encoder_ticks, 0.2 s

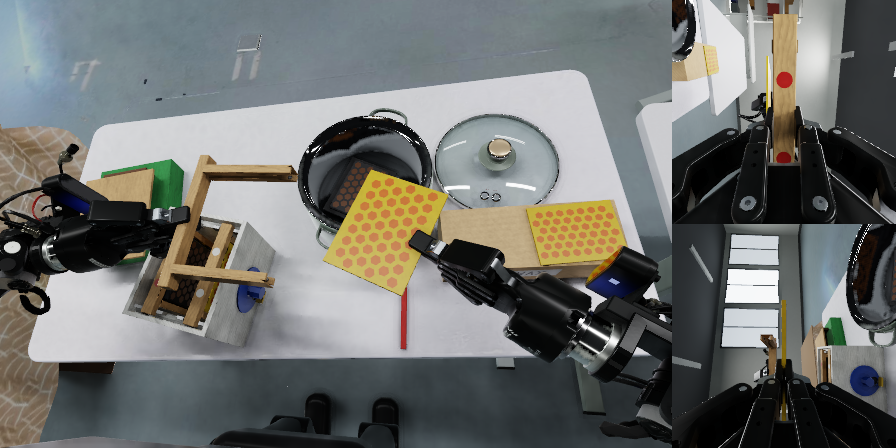R joints -17 -59 82 104 -36 42 21, 323 -200 305, 53 85 -5, -1 -5 -100, 5. L joints -51 52 -9 -90 37 -38 -44, 338 89 318, 21 -97 8, 0 8 100, 21. Camera 166 -195 726, 38 20 -90, 10 -98 -18
1851,1380,2984,3236,1636,2520,2283,5,1473,2638,1943,1021,2467,1610,1545,21

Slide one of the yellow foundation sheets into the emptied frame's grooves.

1932,1371,2955,3200,1651,2587,2265,0,1473,2638,1943,1021,2467,1610,1545,0
